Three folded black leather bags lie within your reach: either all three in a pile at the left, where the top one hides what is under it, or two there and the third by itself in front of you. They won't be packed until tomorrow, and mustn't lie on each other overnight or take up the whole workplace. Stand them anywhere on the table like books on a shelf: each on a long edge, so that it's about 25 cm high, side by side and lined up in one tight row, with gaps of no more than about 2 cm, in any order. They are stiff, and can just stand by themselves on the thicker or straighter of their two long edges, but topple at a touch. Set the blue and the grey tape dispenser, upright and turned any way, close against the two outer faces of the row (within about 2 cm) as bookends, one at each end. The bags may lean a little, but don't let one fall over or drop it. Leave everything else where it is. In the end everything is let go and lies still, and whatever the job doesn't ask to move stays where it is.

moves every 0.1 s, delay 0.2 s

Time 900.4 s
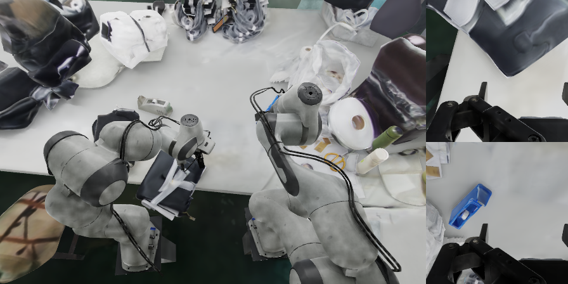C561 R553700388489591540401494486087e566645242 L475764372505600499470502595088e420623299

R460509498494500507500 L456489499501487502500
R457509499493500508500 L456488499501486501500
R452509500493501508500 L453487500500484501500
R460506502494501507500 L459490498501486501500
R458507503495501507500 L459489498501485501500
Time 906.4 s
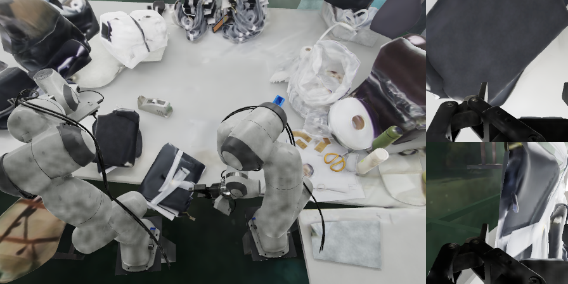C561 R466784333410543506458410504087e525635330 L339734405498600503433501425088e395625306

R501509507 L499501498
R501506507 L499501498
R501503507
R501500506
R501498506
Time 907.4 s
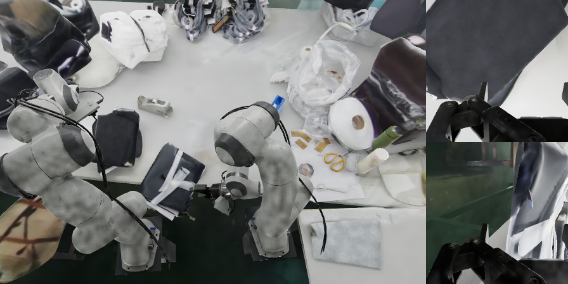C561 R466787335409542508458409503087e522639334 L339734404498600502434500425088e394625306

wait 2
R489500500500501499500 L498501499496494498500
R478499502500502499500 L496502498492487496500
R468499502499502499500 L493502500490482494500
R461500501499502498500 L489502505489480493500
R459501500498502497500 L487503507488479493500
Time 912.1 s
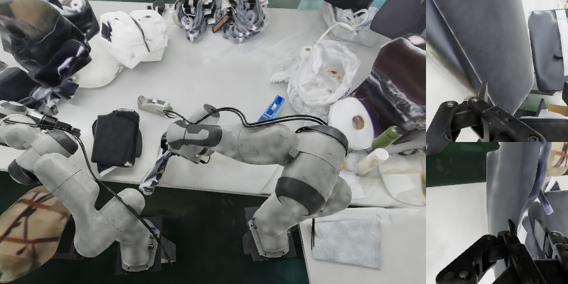C561 R443729364440580491420442517029e554621299 L322751402584553493550417474088e347678334

R528467532499495493490 L496509511494486497500
R531471534499496495490 L496511511494486497500
R534475534499497496490 L496512511495486497500
R524479524500498497490 L497510511497489499500
R524482524501497498490 L497511511497490499500
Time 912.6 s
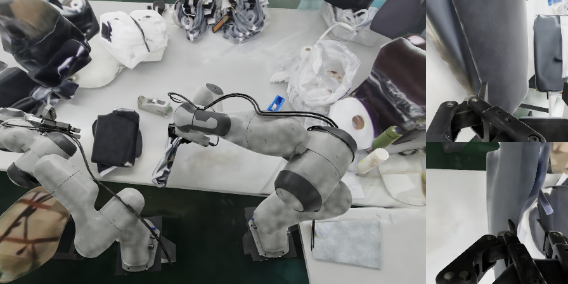C561 R455723375449584485414450513029e556621299 L321753403588548500548413489088e345680332

R525484524501496498490 L497510511497490499500
R531484528501495498490 L497511512497489499500
R525485525501496498490 L497510511498490500500
R526485528501496498490 L497514511497490500500
R527486530500495498490 L497518510497489500500
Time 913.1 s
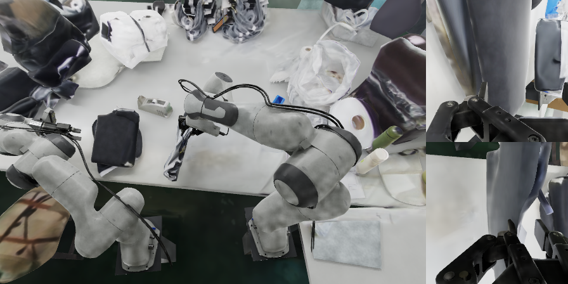C561 R466722383452586484413453512029e557621301 L321756403589545506545411498088e344681331

R531487533500495498490 L497521511496488499500
R524487528500496498490 L497518510497490499500
R526488529500496498490 L498519509498492500500
R528488530500495497490 L498520509500494501500
R532487532500494497490 L498522510500495502500
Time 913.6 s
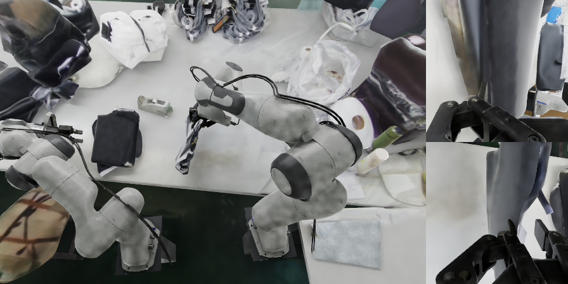C561 R477721392454587482411455510029e556621304 L321761403590543512543410506088e344682331

R525487528501495498490 L498518510501496502500
R527488529501496498490 L498520510501497502500
R529488530500496497490 L498522510501497502500
R533488532500495497490 L498524510502497502500
R527488528500495497490 L498521511502498502500
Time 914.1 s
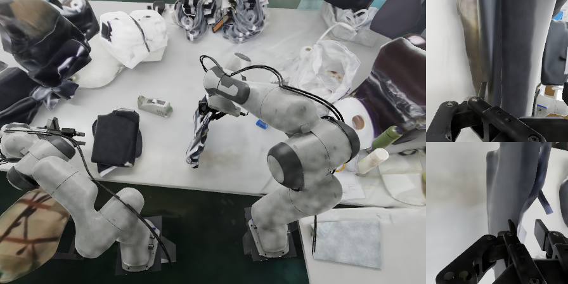C561 R488721401457588480410458507029e556622310 L321767403590543513542410508088e343684331

R528489530500495497490 L498522511502498503500
R530489531500495497490 L497523512503498503500
R534489533500495496490 L497525512503499503500
R528489528500496497490 L496521512503499503500
R529489529500496497490 L496516512503499503500
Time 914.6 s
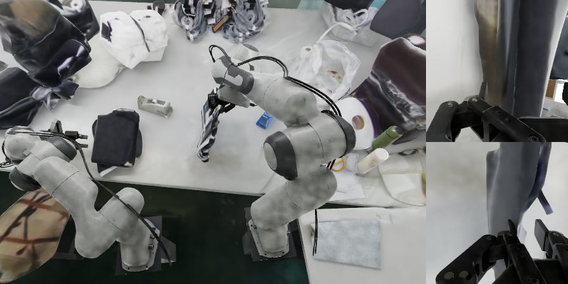C561 R499721411460589478408460505029e555623316 L322773403590542513541409510088e343687332

R531489530500495497490 L495510513503499504500
R535488533499495496490 L495507513503499504500
R529489527499496496490 L495505513503499504500
R530489529500496496490 L495505512503499503500
R532490530500495496490 L496505509502499503500
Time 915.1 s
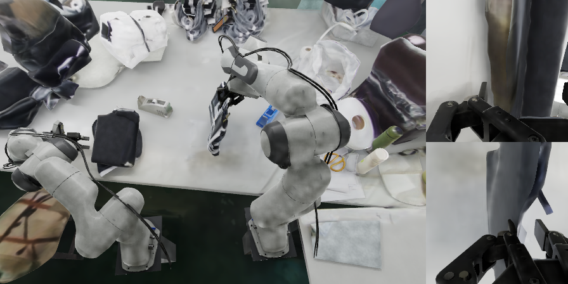C561 R511720421463590476407463503029e554625323 L322776404590542514541410509088e342689332

R536489533500495496490 L497506505
R529490527499496496490 L498504502
R532492526499496496490 L499502500
R535494525499495496490
R537495524499495496490
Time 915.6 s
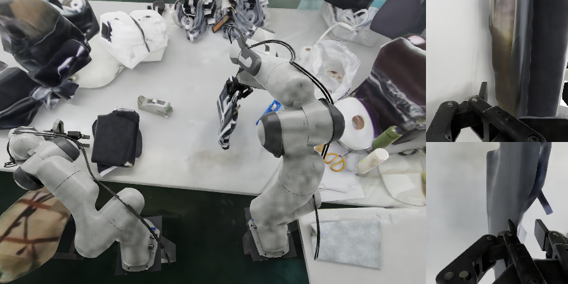C561 R521720430466591475406465501029e554628331 L321777406588545515544410508088e343690333

R541498521500496497490
R543500518500497497490
R545504512500497497490
R545506507499497498490
R543506504499497498490
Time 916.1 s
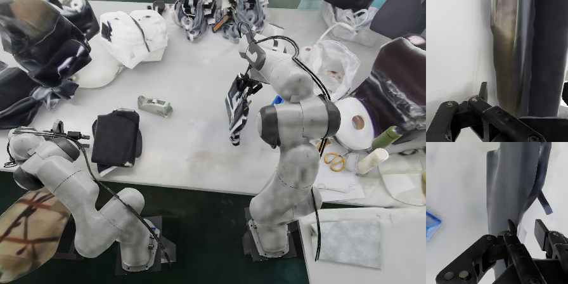C561 R535723436468591474406467499029e555631338 L321777406588545515544411508088e343690333

R538505502500497498490
R532502502500497498490
R521497502500498498490
R517496502500498498490
R515495502500498498490
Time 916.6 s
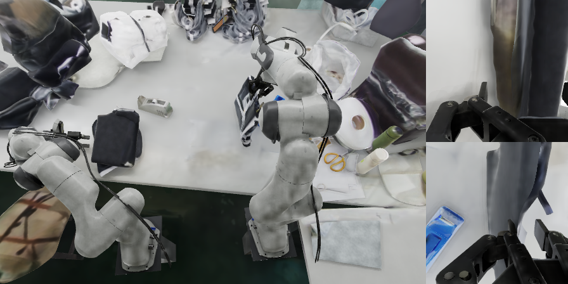C561 R549728437468591474406467499029e557633341 L321777406588545515544411508088e343690333

R515495502500497498490
R516495502500498498490
R516496502500498498490
R516497502500498497490
R516498502500499497490
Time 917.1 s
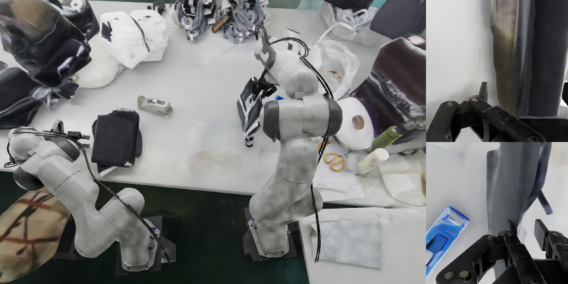C561 R552729437468591474406466498028e558633342 L321777406588545515544411508088e343690333

R516498502500499497490
R514498502500499497490
R512497502500499497490
R510497502499499497490
R509496502499499497490
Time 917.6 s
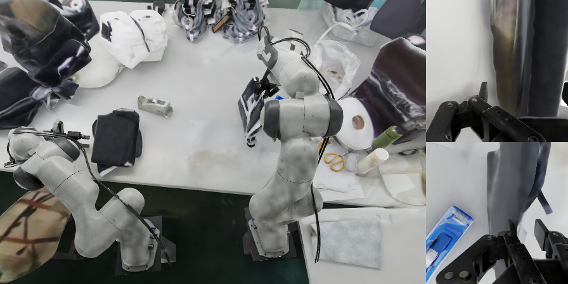C561 R554730437468591474406466497028e558633342 L321777406588545515544411508088e343690333

R509496502500499497490
R508496502500499497490
R505496501
R500496501
R497496500
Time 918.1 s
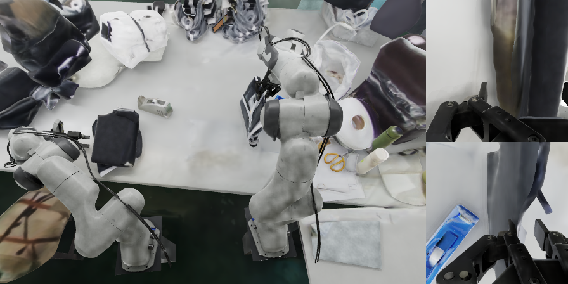C561 R557730438471592474405469496028e558633342 L321777406588545515544411508088e343690333

R496497499
R497498499
R497499499
R497499499
R498499499
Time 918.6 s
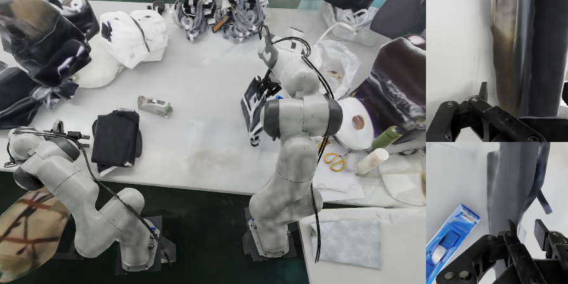C561 R557729438471592473405469496028e558634343 L321777406588545515544411508088e343690333

hold
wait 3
R504499499501501501490
R509499499503502502490
R512498499504502503490
R514499499506502504490
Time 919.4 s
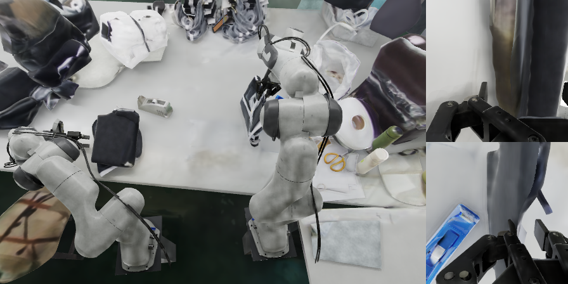C561 R558729438471592473405469496028e559634343 L321777406588545515544410508088e343690333

R510503499506501504490
R506508499506500505490
R501512499505500504490
R498516500504500504490
R498513500504500503490
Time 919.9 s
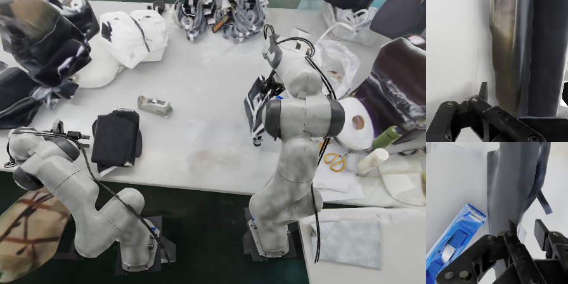C561 R562730438470592476405468497028e560633342 L321777406588544515544410508088e343690333

R498510502504500503490
R498509503504500503535
R498509503504500503535
R498509503504500503535
R498509503504500503526
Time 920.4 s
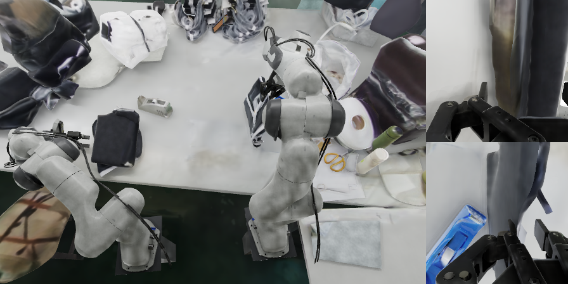C561 R562731437469592476405467498038e560633342 L321777406588544515544410508088e343690333

R500510500503500502516
R500508498502499501507
R500505497
R499501498
hold
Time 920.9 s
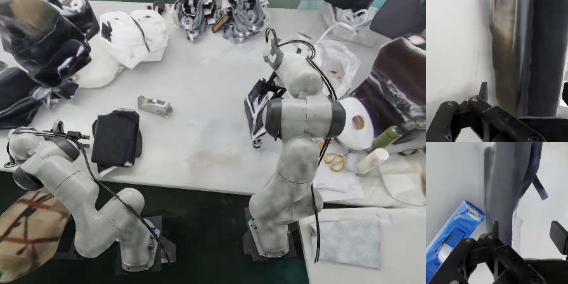C561 R562733438467592479406465496064e560633341 L321777406588544515544410508088e343690333

hold
hold
hold
hold
R501502500499501499508
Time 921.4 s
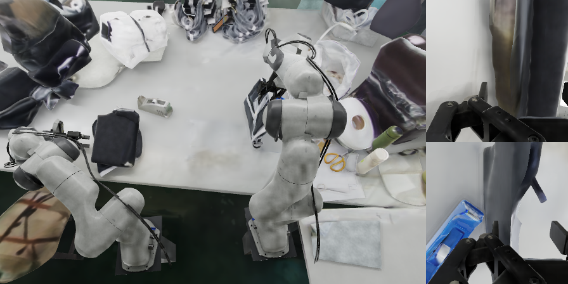C561 R561733438467592479406465495064e560632341 L321777406588544515544410508088e343690333

R501502500499501499508
R501501501499501499505
hold
hold
hold
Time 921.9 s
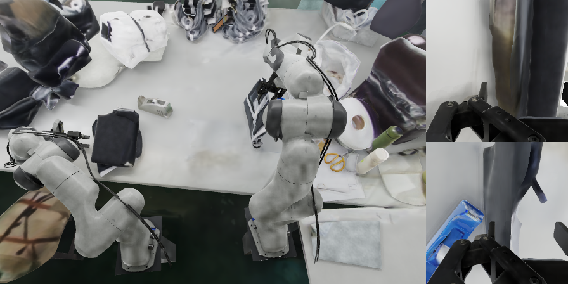C561 R561733438467592479406465496072e560632341 L321777406588544515544410508088e343690333

hold
hold
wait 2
R505482504500499500508
R510464506500499500508
R513446507499499500513
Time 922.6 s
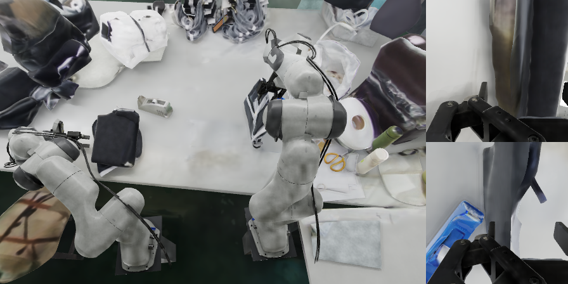C561 R561732438467592480406465497074e560632341 L321777406588544515544410508088e343690333

R515434505499499500507
R504435501497502500505
R492439497496504500500
R474461493494508500500
R462480490492510501500
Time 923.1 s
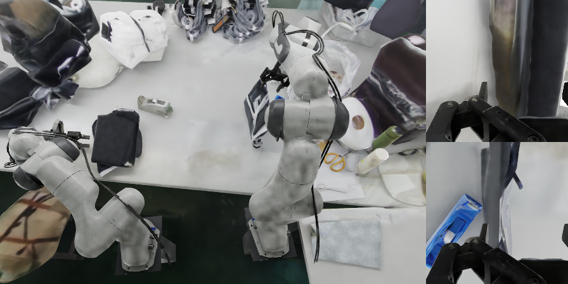C561 R564712441466592480406465499087e561632340 L321777406588544515544410508088e343690333

R452495488491512502500
R460500489493509502500
R459502487493510503500
R457502486493511504500
R451501486493513505500
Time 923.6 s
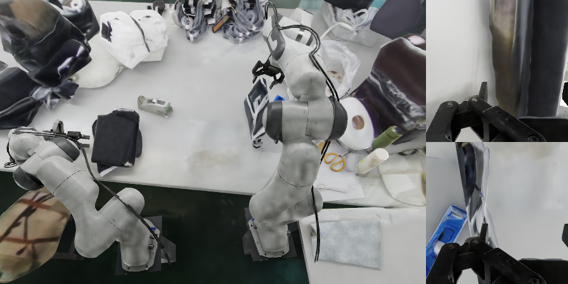C561 R551709440465591477407467513087e559631339 L321777406588544515544410508088e343690333

R460500487495511504500
R459500488496511504500
R456500487495513504500
R451500486494514504500
R460500488496511503500
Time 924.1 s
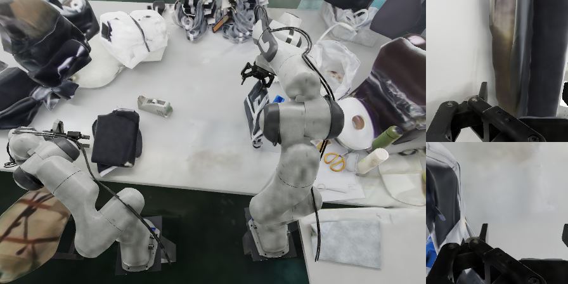C561 R537710437459588475410467529087e556631337 L321777406588544515544410508088e343690333

R459500488496512503500
R457501487495513504500
R452501486494515504500
R462500487496512504500
R461501487496512504500
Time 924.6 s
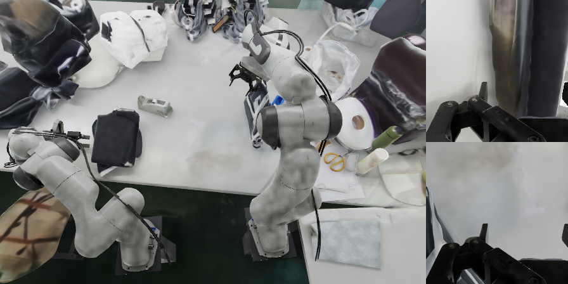C561 R521712435454585475417469545087e554630335 L321777406588544515544410508088e343690333

R458501487495513504500
R453501486494514504500
R463500487495511503500
R462503487495511503500
R460505488495512504500
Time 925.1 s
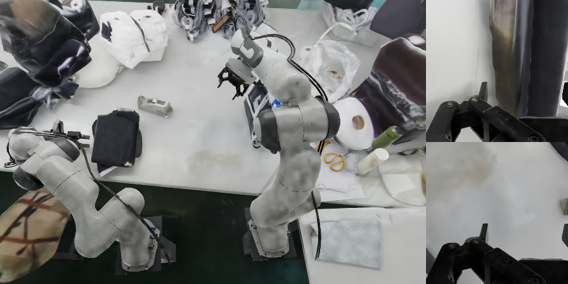C561 R506714432450583476424471559087e552629333 L321777406588544515544410508088e343690333

R455507487494514504500
R466505488496511503500
R465507487496510503500
R463508488496511503500
R459511487495512504500
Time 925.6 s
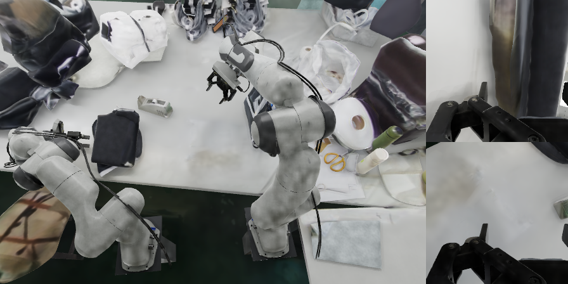C561 R492717430446581478433474570087e549629332 L321777406588544515544410508088e343690333

R468508488496509503500
R468512488496509503500
R466515490496510503500
R461519490495511503500
R469517492496508502500
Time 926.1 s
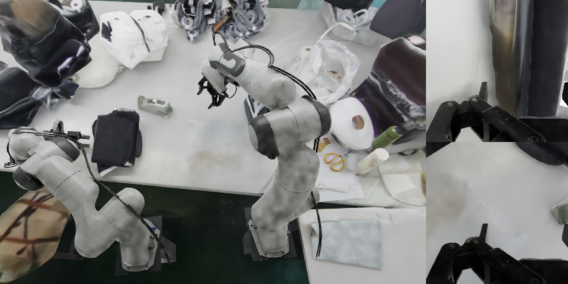C561 R479722427442579480442477578087e547629332 L321777406588544515544410508088e343690333

R468519492496508502500
R466521494496509503500
R462524494495510503500
R469520494496508502500
R468521494496508502500
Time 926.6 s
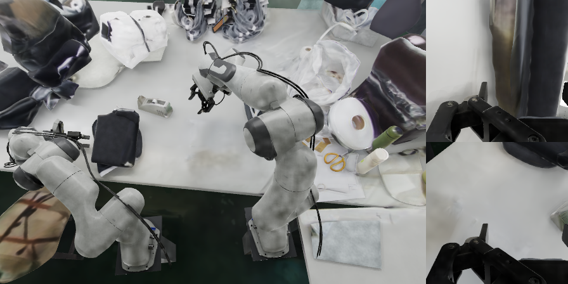C561 R466729424439577483451480585087e543630333 L321777406588545515544410508088e343690333

R466521495496509502500e491507509
R462523494495510502500e489508510
R470519495496508502500
R470521495495508502500
R469522496495509502500
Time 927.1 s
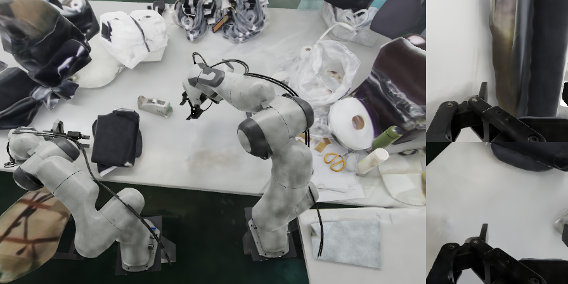C561 R453737421437576485459484590087e539632335 L321777406588545515544410508088e343690333

R464524496495510502500
R469519497496508502500
R466520497496508502500
R463521499496509502500
R459523500495510502500
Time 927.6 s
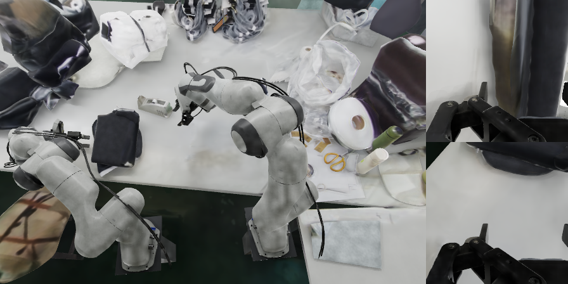C561 R442744418435575487468488594087e534636338 L321777406588545515544410508088e343690333

R466519500496508502500
R465521500496508502500
R463522501496509502500
R459524500495510502500
R466520501496508502500
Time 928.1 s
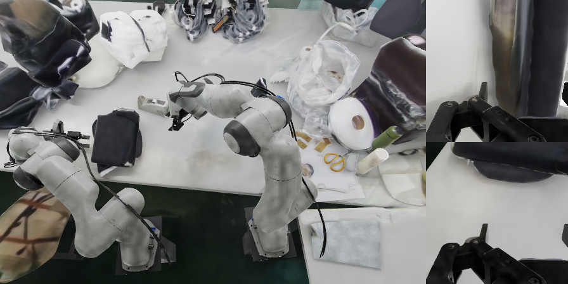C561 R430751416433573490477493597087e528640341 L321777406588545515544410508088e343690333

R464522500497508502500
R463523501497508502500
R459526500496509502500
R466521501497507501500
R465524501497506501500
